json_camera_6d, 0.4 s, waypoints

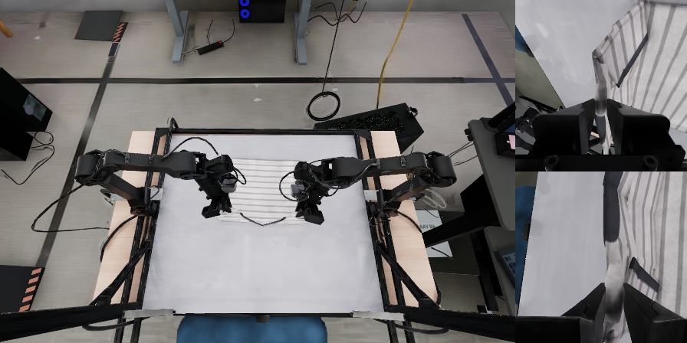R 140 145 897, -43 71 57, -7 -65 76, 12. L -99 129 900, 45 71 54, 11 -64 76, 12. Camera 1035, 0 -42 -91
{"right": {"position": [0.140, 0.145, 0.897], "rotation": [-0.902, -0.287, -0.324, -0.066, -0.649, 0.758], "gripper": 0.012}, "left": {"position": [-0.099, 0.129, 0.900], "rotation": [-0.885, 0.284, 0.370, 0.112, -0.641, 0.759], "gripper": 0.012}}

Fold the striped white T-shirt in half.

{"right": {"position": [0.139, 0.095, 0.890], "rotation": [-0.892, -0.339, -0.301, -0.050, -0.587, 0.808], "gripper": 0.000}, "left": {"position": [-0.099, 0.080, 0.893], "rotation": [-0.872, 0.346, 0.346, 0.094, -0.575, 0.812], "gripper": 0.000}}
